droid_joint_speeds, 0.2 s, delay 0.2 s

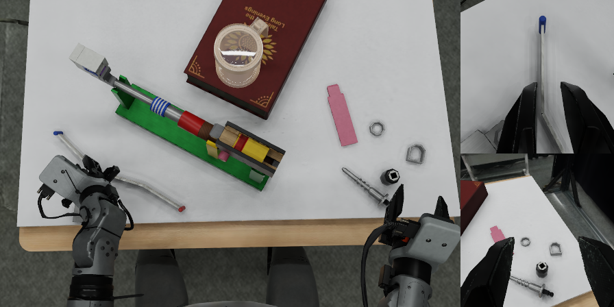R joints 54 -69 7 -47 55 -23 -50, 187 -284 211, 88 -32 -34, -35 -94 0, 53. L joints 0 16 -3 0 -53 16 45, 287 244 39, 66 37 -65, 66 -71 26, 19. Camera 125 -11 952, 18 -1 -98, -4 -100 0

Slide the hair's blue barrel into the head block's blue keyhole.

[0.00, 0.00, 0.00, 0.00, 0.00, 0.00, 0.00, 0.35, 0.01, 0.00, 0.00, -0.01, 0.00, 0.00, 0.00, 0.78]
